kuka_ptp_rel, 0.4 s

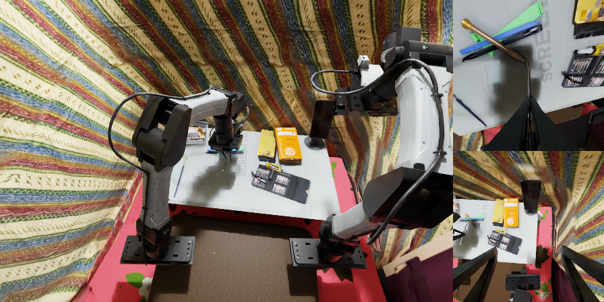R joints -13 78 99 -84 -6 -11, 279 -294 310, 47 1 -88, -1 -100 -1, 98. L joints -31 112 87 -66 7 -13, 299 48 77, -8 -10 -99, -30 -95 12, 5. Camera -229 43 746, 64 1 -77, 2 -100 0

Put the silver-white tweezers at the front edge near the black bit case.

L: PTP_REL {A1 -1.45, A2 -12.79, A3 -19.43, A4 11.72, A5 5.19, A6 -7.91}
L: GRIP(0.3)
